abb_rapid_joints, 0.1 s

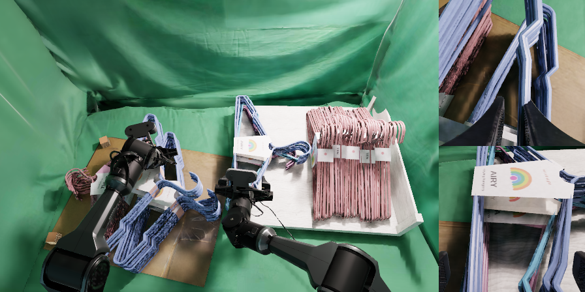R joints 57 116 -76 -77 53 112, 384 -3 132, 85 -9 -52, -12 -99 -2, 99. L joints -15 98 -85 22 56 -36, 427 263 191, 50 14 -86, 27 -96 0, 14. Camera 2 3 910, 54 8 -84, 3 -100 -8
T_ROB_R: MoveAbsJ [57.3,115.6,-75.6,-76.7,52.9,111.8], vmax, fine, tool0;
T_ROB_R: g_MoveTo 98.9;
T_ROB_L: MoveAbsJ [-15.1,98.2,-84.9,21.6,56.1,-35.9], vmax, fine, tool0;
T_ROB_L: g_MoveTo 14.1;

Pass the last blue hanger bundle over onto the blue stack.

T_ROB_R: MoveAbsJ [56.5,116.8,-74.4,-78.9,51.4,113.5], vmax, fine, tool0;
T_ROB_R: g_MoveTo 99.4;
T_ROB_L: g_MoveTo 0.0;
